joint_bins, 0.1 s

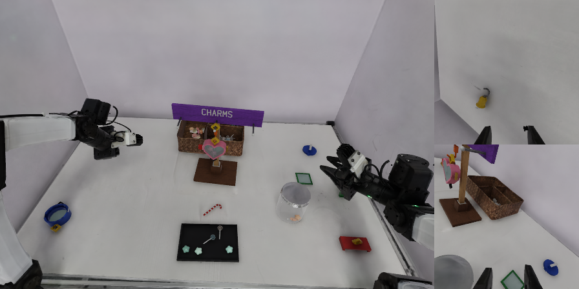R joints -6 56 21 18 -43 -33, 306 -316 205, 77 61 -21, 64 -68 36, 27. L joints -9 104 72 -24 -4 70, 454 337 108, 56 -1 -83, -82 -20 -54, 32. Camera -163 -11 691, 75 0 -67, 2 -100 2

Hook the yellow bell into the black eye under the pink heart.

128 128 128 128 128 128 73 133 140 146 115 130 139 85
